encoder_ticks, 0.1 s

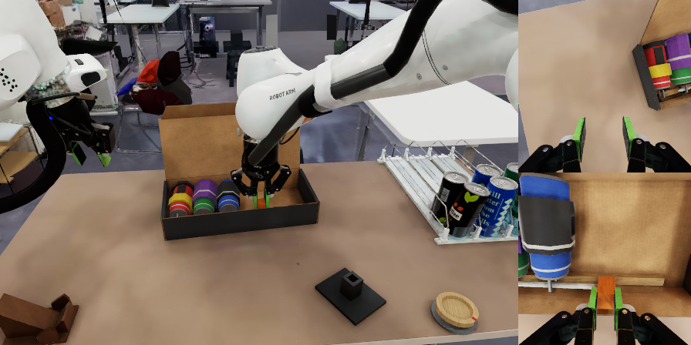R joints 18 29 22 -93 -11 119 38, 542 -7 65, -1 0 -100, 8 -100 0, 22. L joints -52 -23 42 -136 21 136 -12, 528 336 202, 33 -7 -94, -19 -98 0, 45. Camera -149 53 564, 85 -7 -52, -8 -100 0
2253,2373,2301,991,1922,3402,2482,22,1456,1785,2523,505,2292,3598,1908,45

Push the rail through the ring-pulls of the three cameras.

2267,2390,2301,1018,1918,3389,2494,0,1456,1785,2523,505,2292,3598,1908,45
